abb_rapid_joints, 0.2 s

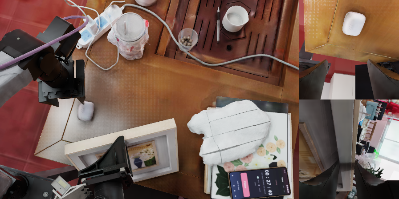R joints 81 80 58 -17 46 -60, 193 20 230, 79 42 -44, 38 21 90, 25. L joints -16 102 86 -75 2 -36, 274 195 131, -4 -3 -100, 35 -94 1, 66. Camera 198 -49 833, 19 5 -98, 26 -97 0
T_ROB_R: MoveAbsJ [81.2,80.3,58.5,-17.4,46.1,-59.6], vmax, fine, tool0;
T_ROB_R: g_MoveTo 24.8;
T_ROB_L: MoveAbsJ [-15.5,102.2,85.8,-75.3,2.3,-35.8], vmax, fine, tool0;
T_ROB_L: g_MoveTo 65.9;

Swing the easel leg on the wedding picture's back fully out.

T_ROB_R: MoveAbsJ [85.0,74.8,52.8,-8.0,56.5,-65.2], vmax, fine, tool0;
T_ROB_R: g_MoveTo 0.0;
T_ROB_L: MoveAbsJ [-21.2,103.9,85.4,-75.9,4.4,-43.6], vmax, fine, tool0;
T_ROB_L: g_MoveTo 66.1;
